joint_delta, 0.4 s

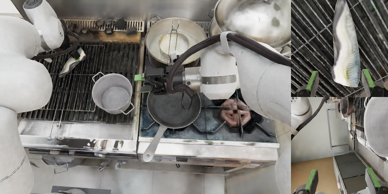R joints 19 7 -1 -139 98 109 -52, 434 64 270, 0 98 -20, -3 -20 -98, 73. L joints 0 33 12 -103 -13 140 -126, 668 428 111, 9 -1 -100, 54 84 4, 69. Camera 71 -7 928, 43 6 -90, 7 -100 -3

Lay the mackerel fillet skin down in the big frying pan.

R479553499514556382431499 L499540510546501476468501
